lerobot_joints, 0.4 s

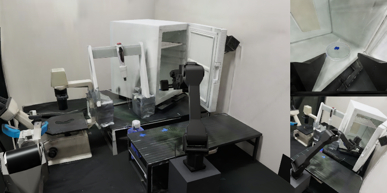R joints -23 131 89 20 -19 -5, 601 -199 109, 94 -6 -35, -7 -100 -3, 86. Camera -648 445 576, 87 -33 -36, -35 -94 0
{"j1.pos": -23.3, "j2.pos": 130.5, "j3.pos": 89.2, "j4.pos": 20.0, "j5.pos": -18.6, "j6.pos": -5.2, "grip.pos": 100}

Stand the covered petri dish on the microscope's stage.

{"j1.pos": -23.1, "j2.pos": 135.2, "j3.pos": 93.2, "j4.pos": 20.3, "j5.pos": -21.7, "j6.pos": -6.3, "grip.pos": 100}
